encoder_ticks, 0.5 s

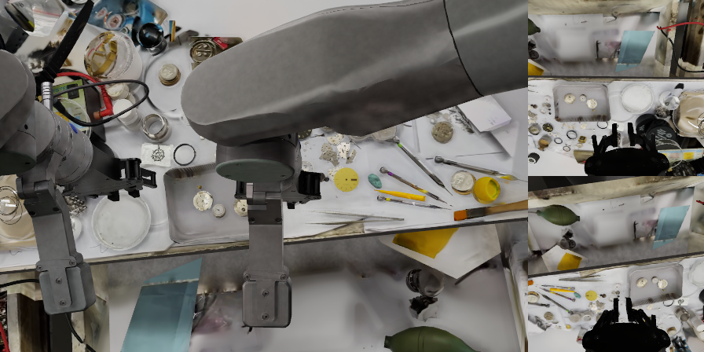R joints 97 18 -114 -101 6 9 62, 342 -23 100, 2 5 -100, 35 94 6, 13. L joints -98 38 116 -91 16 -44 -57, 418 146 100, 0 -5 -100, 20 98 -5, 18. Camera 136 -56 844, 30 5 -95, -32 -94 -15
3149,2258,747,898,2113,2148,2752,13,932,2475,3368,1015,2234,1543,1400,18

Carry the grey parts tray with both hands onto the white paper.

done
